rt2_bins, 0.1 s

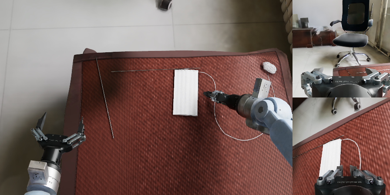R 662 -235 19, 53 48 -70, -4 -81 -59, 18. L 534 213 200, 95 -14 -28, -15 -99 -2, 103. Camera 109 -5 1267, 40 -1 -92, -4 -100 0

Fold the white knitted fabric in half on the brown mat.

0 121 123 140 117 126 126 149 128 128 128 128 128 128 0
